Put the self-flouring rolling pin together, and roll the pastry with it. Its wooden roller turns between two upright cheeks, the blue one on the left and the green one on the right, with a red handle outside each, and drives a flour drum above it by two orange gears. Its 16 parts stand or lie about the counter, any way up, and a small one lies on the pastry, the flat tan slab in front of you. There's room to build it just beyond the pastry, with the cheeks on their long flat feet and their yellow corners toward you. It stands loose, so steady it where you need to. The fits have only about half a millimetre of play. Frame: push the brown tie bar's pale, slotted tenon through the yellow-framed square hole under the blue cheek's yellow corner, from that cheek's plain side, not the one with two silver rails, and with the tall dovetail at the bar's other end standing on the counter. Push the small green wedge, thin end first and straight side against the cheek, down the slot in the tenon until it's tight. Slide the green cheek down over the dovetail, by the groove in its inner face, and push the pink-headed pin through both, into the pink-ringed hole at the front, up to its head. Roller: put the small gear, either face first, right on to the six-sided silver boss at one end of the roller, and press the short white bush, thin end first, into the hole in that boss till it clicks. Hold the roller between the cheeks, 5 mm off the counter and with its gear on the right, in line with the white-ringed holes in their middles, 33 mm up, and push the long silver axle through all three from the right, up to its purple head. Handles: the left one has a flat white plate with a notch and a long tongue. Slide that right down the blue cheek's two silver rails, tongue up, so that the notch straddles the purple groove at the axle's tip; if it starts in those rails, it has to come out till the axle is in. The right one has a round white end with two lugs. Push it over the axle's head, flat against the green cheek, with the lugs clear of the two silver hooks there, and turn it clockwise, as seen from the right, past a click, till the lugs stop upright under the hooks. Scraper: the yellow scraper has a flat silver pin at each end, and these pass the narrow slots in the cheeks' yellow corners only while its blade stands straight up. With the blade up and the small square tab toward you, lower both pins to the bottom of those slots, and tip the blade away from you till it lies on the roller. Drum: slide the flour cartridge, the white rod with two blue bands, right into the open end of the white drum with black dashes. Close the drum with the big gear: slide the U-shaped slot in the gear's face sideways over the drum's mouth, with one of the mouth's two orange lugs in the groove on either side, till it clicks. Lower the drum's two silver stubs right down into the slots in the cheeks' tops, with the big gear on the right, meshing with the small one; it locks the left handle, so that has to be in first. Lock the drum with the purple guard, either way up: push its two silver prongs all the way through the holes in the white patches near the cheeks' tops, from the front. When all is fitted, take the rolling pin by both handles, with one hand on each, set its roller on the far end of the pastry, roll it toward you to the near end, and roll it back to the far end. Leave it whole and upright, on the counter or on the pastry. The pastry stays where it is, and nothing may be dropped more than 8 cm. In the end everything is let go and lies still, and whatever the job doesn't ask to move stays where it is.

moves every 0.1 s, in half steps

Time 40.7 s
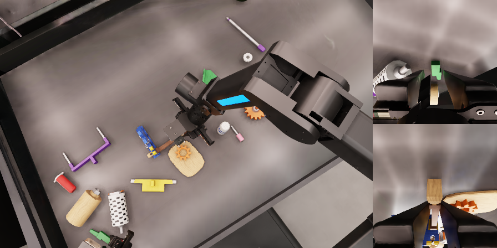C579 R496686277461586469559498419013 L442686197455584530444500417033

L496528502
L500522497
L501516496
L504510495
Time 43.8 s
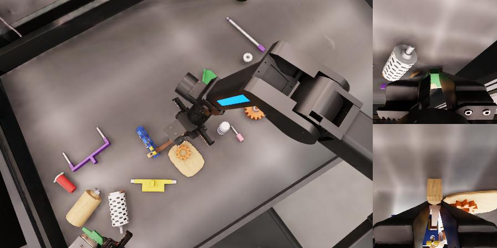C579 R496686277461586469559498419013 L441674201455583532431491428015

L499488542468568533490
L500492547464574538490
L501492553465576541490
L501492553464576543490
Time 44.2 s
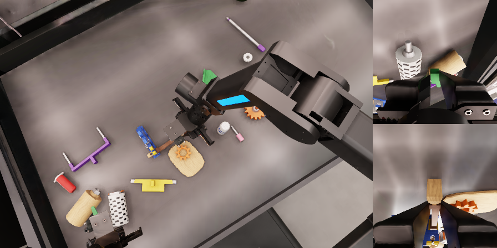C579 R496686277461586469559498419013 L442673210452580537413460471015

L504490555465576544490
L508490556464574545490
L512490558464574545490
L514490558463574547490
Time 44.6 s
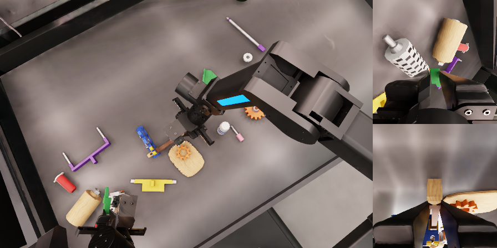C579 R496686277461586469559498419013 L444671221449575543427436524015

L518490556463572550490
L520488557463572550490
L526488556465570551490
L528488556464568553490
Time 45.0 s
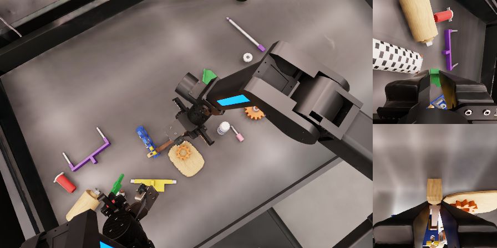C579 R496686277461586469559498419013 L448668233448568551470429564015

L533486557464568555490
L534486555464566555490
L540486554464564558490
L542486554464564558490
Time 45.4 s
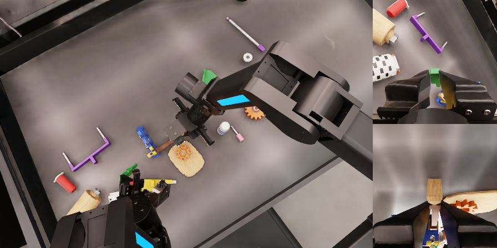C579 R496686277461586469559498419013 L456665245449562560525445579015

L547484554465564561490
L546484552465562564490
L549486548468558563490
L550490544470554560490
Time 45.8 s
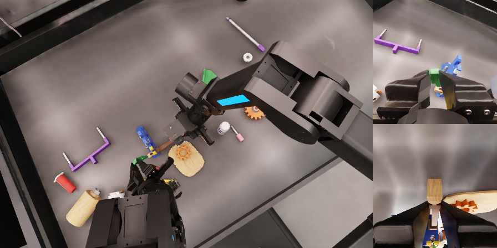C579 R496686277461586469559498419013 L466662255452555568571479567015

L537506527476538547490
L524520518482526534490
L509526504490512520490
L501524498496506509490
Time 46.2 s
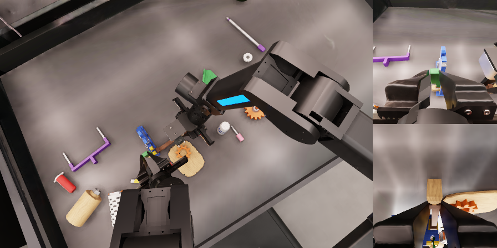C579 R496686277461586469559498419013 L471664259453552571583499556015

L498514496
L497508498
L497504498
L498506496
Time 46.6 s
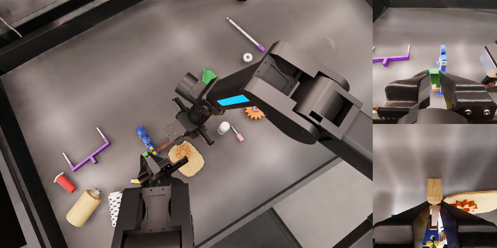C579 R496686277461586469559498419013 L471665259453552571583500555015

L498506496
L498506496
L498504499
hold
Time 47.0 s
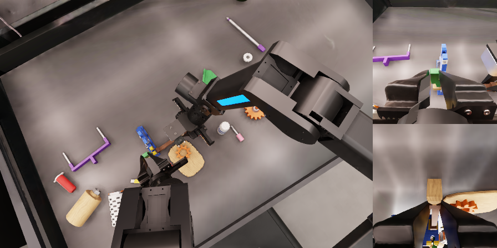C579 R496686277461586469559498419013 L471666259453552571583500555015

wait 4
L499498502500498500490
L499496504
L500496503500498497490
L500494503
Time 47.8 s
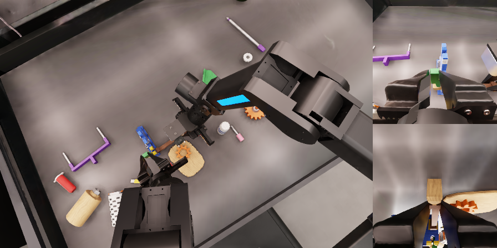C579 R496686277461586469559498419013 L471666259453552571583500556015

L499494504
L500496503
L500496503
L500496503
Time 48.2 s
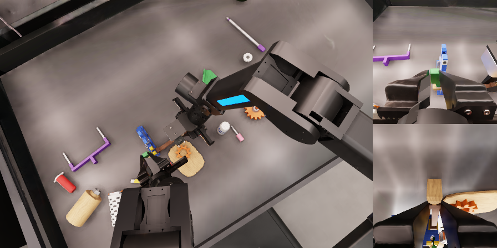C579 R496686277461586469559498419013 L471665259453553571583500556015

L500496503
hold
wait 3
L502502501
L502506501
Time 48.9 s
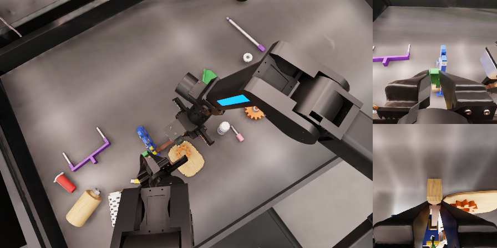C579 R496686277461586469559498419013 L471665260453552571583499556015

L500510500
L500514497
L501514496
L501514496
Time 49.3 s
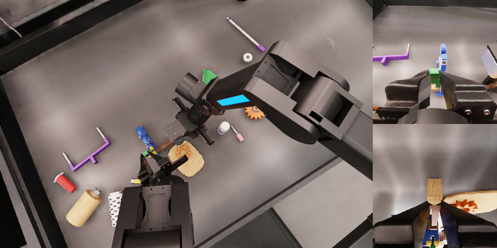C579 R496686277461586469559498419013 L471667260453552571583499556015

L500512497
L501510498
L500506497
L500504497
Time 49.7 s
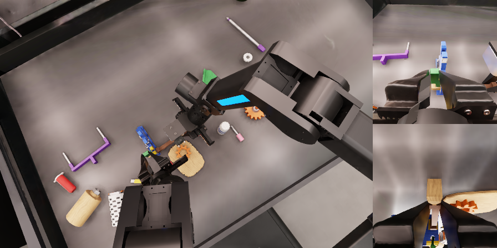C579 R496686277461586469559498419013 L471668260453552571583499556015

hold
hold
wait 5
L501504498
L501506498
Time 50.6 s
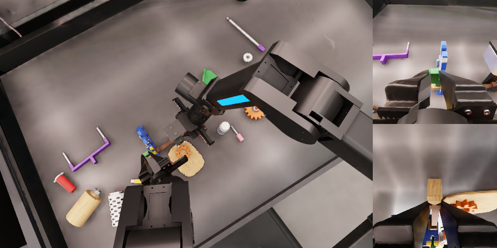C579 R496686277461586469559498419013 L471668260453552571583499556015

L501510498
L501514498
L500516500
L500514500
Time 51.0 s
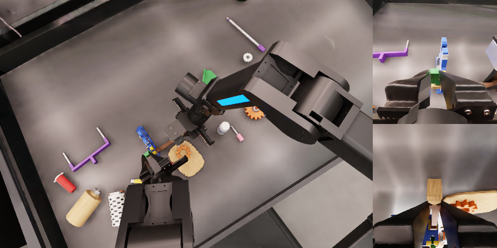C579 R496686277461586469559498420013 L471671260453552571583499556015

L500514500
L500514500
L500510497
L500510497
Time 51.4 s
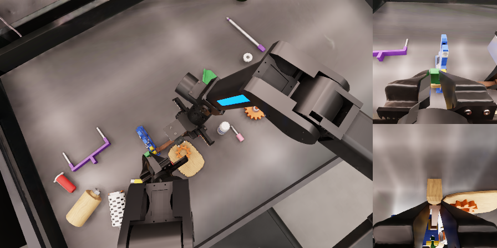C579 R496686277461586469559498419013 L471672260453551571583499556015

L500510497
L500510497
L500508497
L500508497
L500508497
L500506497
L500506497
L500506497
L500506497
L500506497
L500506497
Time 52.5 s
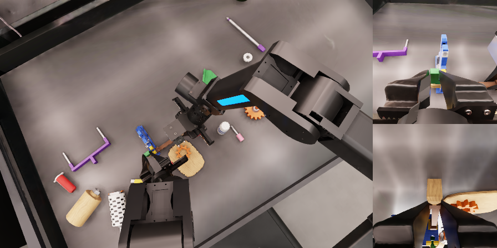C579 R496686277460586469559498419013 L471672260452551572583499556015

L500506497
L500506497
L500506497
L501502498
L500500500499500502490
R500500500499500502514 L500500500499500502514
R500500500499500502512 L500500500499502502512
R500500500498500499509 L500500500499502502509
L500494503
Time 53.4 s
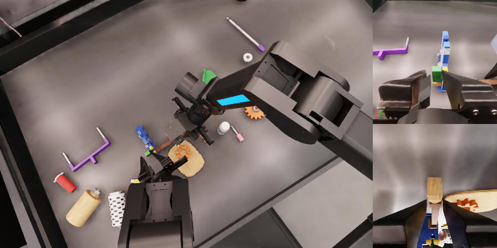C579 R496686277460586468559498419024 L471673259452552570583500556026

L502492504
R502504501 L502494504
R506496505 L506490499504500501500
R510490507 L509486494
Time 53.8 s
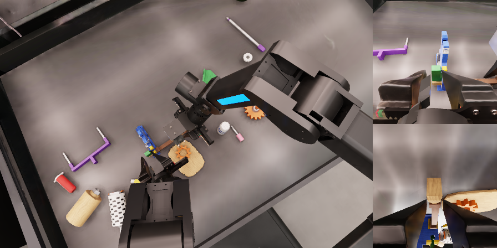C579 R497686277461586468559497419025 L472673259453552571583500555026

R516472512 L505476484504498498500
R516454519500500503500 L495466476
R520444527502500504509 L471458489506490489500
R524442528500502503509 L450456500507482480500
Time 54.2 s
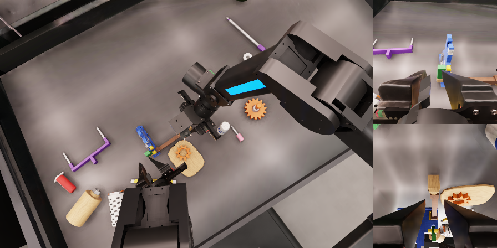C579 R501678281460586469558498419031 L469667255452553570581496558026

R540456544500512500512 L423452517509468464500
R552470558500524500509 L411456526508458452500
R573496579503540500513 L400450521510448443500
R583512593503550500509 L401448509511444438500
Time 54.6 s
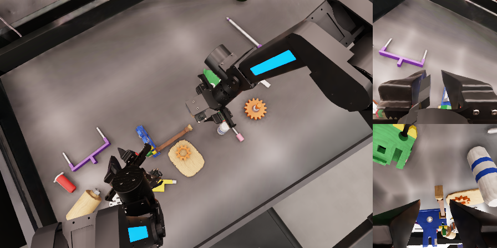C579 R514675292456586476543497410047 L450656260451562560557471577026

R592520600504558501512 L404440489511440438500
R600524596504560501509 L406432476511440438500
R601524579502558501505 L418424459512438440500
R596520568502554501500 L425416450512436440500
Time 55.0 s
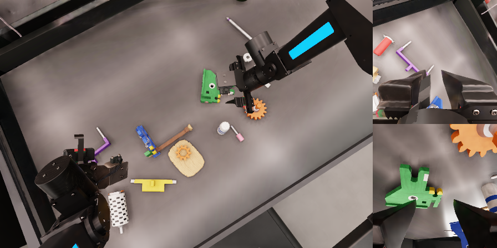C579 R534679309450586495506498400057 L431640256454575547509451587026

R572512548503540502500 L439412438512436444500
R549508534504528501500 L449408428512436447500
R523504517503514500500 L464414424511440451500
R507502508500506500500 L476418428512444454500
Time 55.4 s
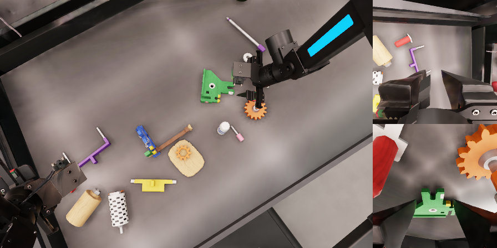C579 R542681314449586504491499400057 L420622242462585537460449576026

R500500503 L490440446508458466500
L499456462508470476500
L505480484505484486500
L502488497503492492500
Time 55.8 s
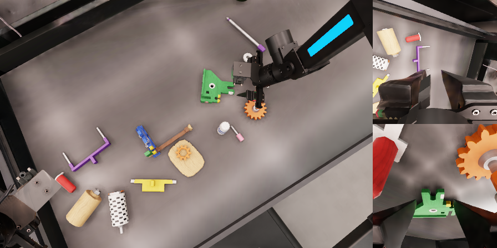C579 R542681314449586504490499400057 L419616235467588533442453567026

L500494503
L499494504
L499494504
L499494504
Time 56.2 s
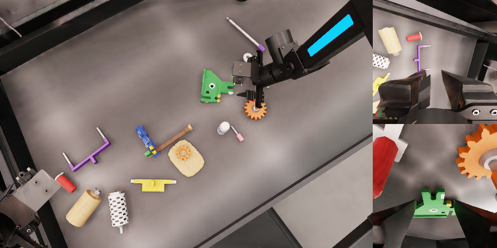C579 R542681314449586504490499401057 L419615235468589533441454566026

L499494504
L499496502
hold
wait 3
R494506501
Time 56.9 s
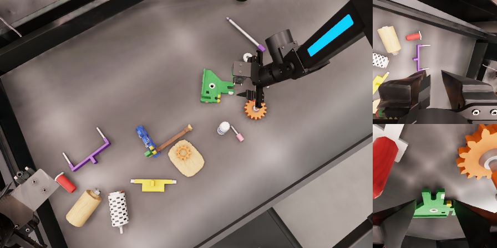C579 R542681314449586504490499401057 L419615236468589534441454566026

R490512500
R484524498
R481530499
R483528500
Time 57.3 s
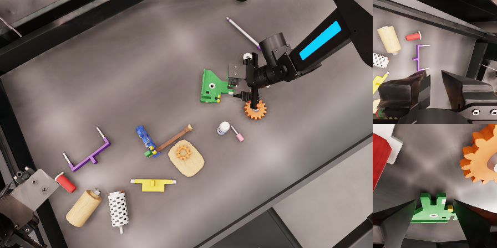C579 R539685314449586504490499401057 L419615236468589534441454566026

R484524501
R489516502
R493510500
R496506499
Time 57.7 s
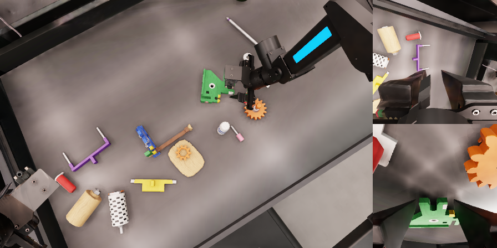C579 R538688314449586504489499401057 L419615236468589534441454566026

R496504499
hold
hold
hold
hold
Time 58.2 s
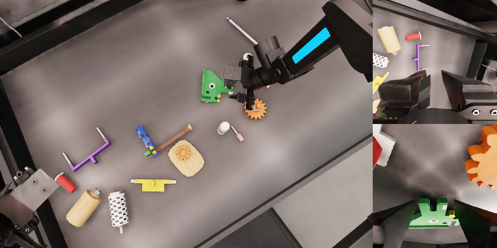C579 R537688314449586504490499401057 L419615236468589534441454566026

R500500500503500500460
R500500500502500501460
R500500500500500500460
R501500498500500500461
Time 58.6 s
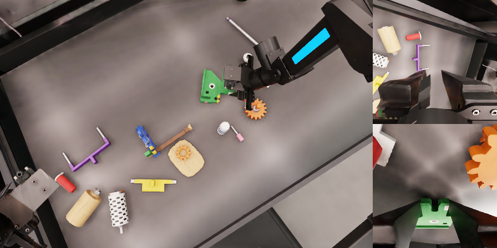C579 R537688314449586505490500401040 L419615236468589534441454566026

R501500498500500500461
R501500498500500500461
hold
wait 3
R500492500
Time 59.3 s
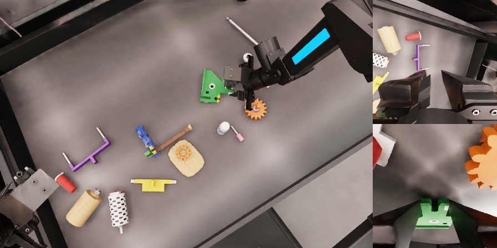C579 R538688314449586505490500401041 L419615236468589534441454566026

R500482500
R494458501496502502490
R488434506496506505490
R477404508488518509490
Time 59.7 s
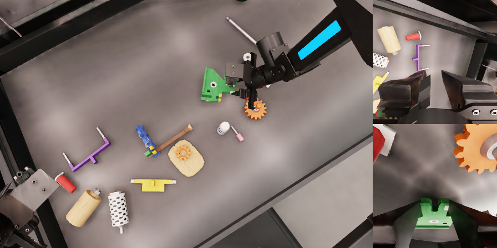C579 R538680313450587504486496401041 L419615236468589534441454566026

R470386500479530515490
R462368487467542518490
R461358479460550520490
R464362468453554520490
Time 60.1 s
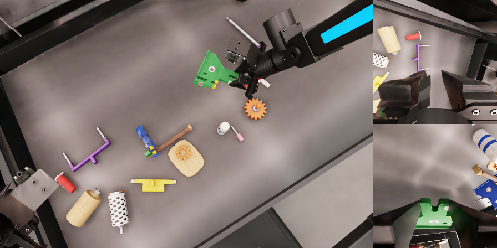C579 R533656310444583501461475412041 L419615236468589534441454566026

R469372462451554519490
R472402454445556517490
R469422455441558516490
R468448456437560515490
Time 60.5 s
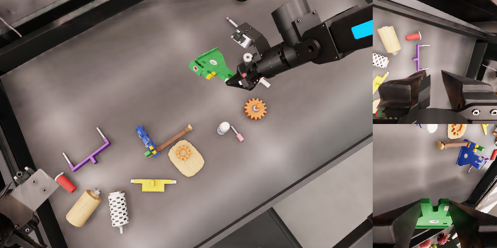C579 R528639301437577495437445446041 L419615236468589534441454566026

R466462462435560514490
R466468465433560513490
R465466467433558513490
R467464468432556512490
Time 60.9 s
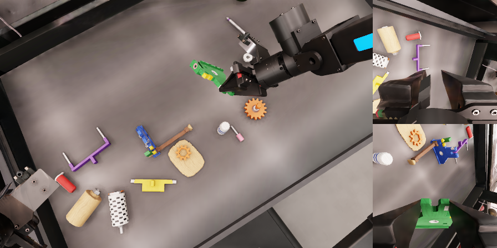C579 R523634292430570488429430502041 L419615236468589534441454566026

R468464469431554509490
R469470467429550505490
R469478467428548504490
R472500467426548503490
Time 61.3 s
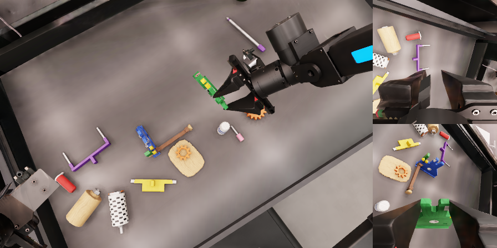C579 R519631285424562480439443555041 L419615236468589534441454566026

R475520467424546499490
R479544465424542496490
R480554463424540496490
R485560467436534495490
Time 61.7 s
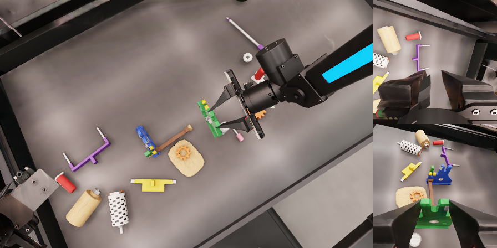C579 R516641277421555473457482588041 L419615236468589534441454566026

R487560473448526496490
R491564488468516499490
R492568497484508501490
R493562502
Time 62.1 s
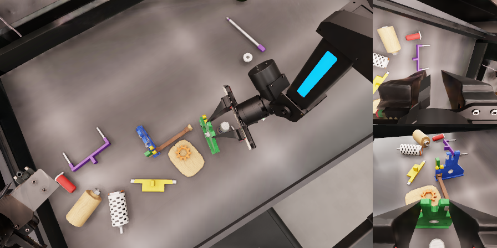C579 R515654274420552470466501594041 L419615236468589534441454566026

R493556502
R493538502
R496524499
R496508502
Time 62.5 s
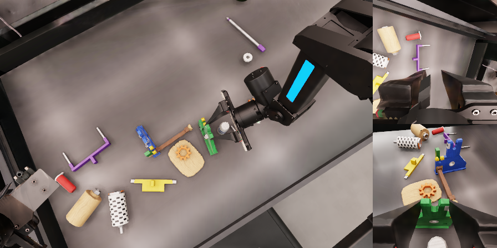C579 R515663274420552470466501594041 L419615236468589534441454566026

hold
R497496500
R497496500
R497496500
hold
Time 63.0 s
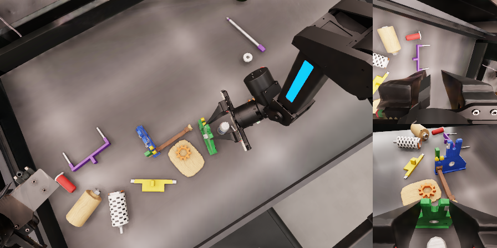C579 R515663274419551470466501594041 L419615236468589534441454566026

hold
hold
hold
R499502502500500503490
R496504502504500505490
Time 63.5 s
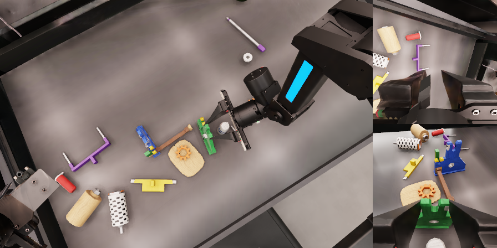C579 R514663274419550470466500594041 L419615236468589534441454566026

R499510502
R499514502
R500512500
R501508498
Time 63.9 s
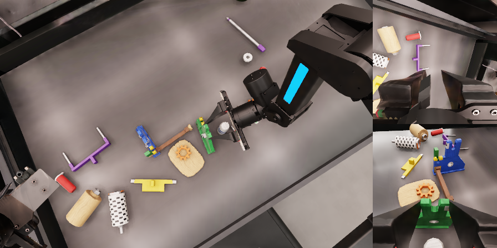C579 R514665274418549471466498594041 L419615236468589534441454566026

R501504498
R501504498
R501504498
R501504498
R501504498
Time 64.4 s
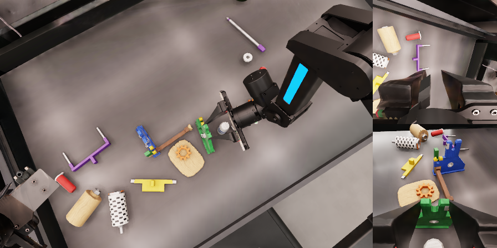C579 R514665274418549471466498594041 L419615236468589534441454566026

R501504498
R501504498
R503504500
R503504500
R503504500
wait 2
R502502501500502500532
R502502501500502500532
R502502501500500500526
R496494505503500502507
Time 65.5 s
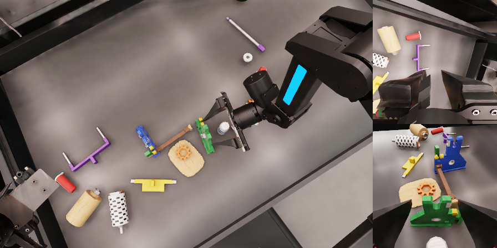C579 R515666274418550471466500594071 L419615236468589534441454566026

R498494503
R498494503
R496496505
R505492506
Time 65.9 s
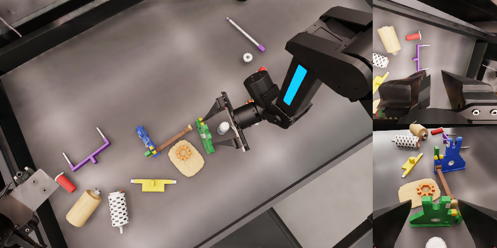C579 R515666274418549472467499594071 L419615236468589534441454566026

R513490510
R524476511
R530464507
R516456505510490500493
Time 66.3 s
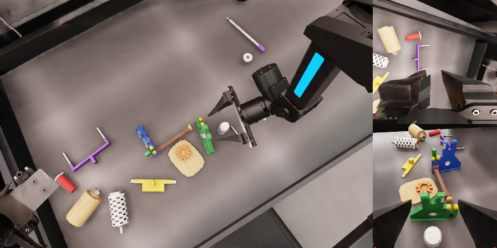C579 R519661277418550473467498594070 L419615236468589534441454566026

R503456502521484495493
R488464499538470489493
R481476499550458482500
R482482494559446481494
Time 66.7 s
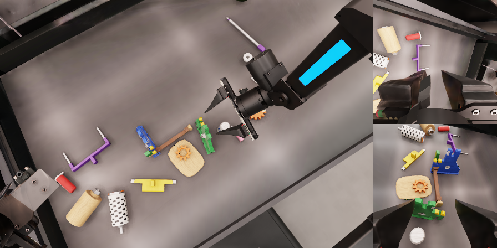C579 R515653278427562471448477582061 L419615236468589534441454566026

R487486490560440480500
R493498490558434478500
R494506491555430479500
R498516489551426481500
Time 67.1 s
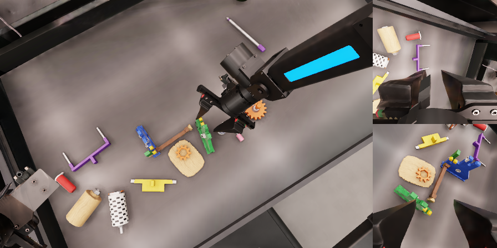C579 R512652276448580471418462541058 L419615236468589534441454566026

R502520491549424481500
R503518492544420480500
R507516490541418478500
R511512488535416476500
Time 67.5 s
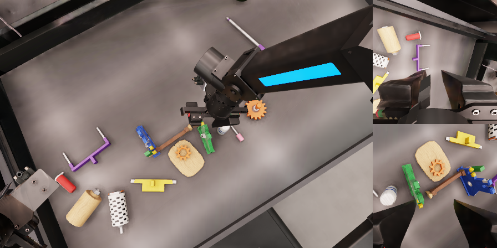C579 R511653276471593476407467485058 L419615236468589534441454566026

R512508491532414477500
R513500492527414477500
R513494492522414477500
R513496492519412474500
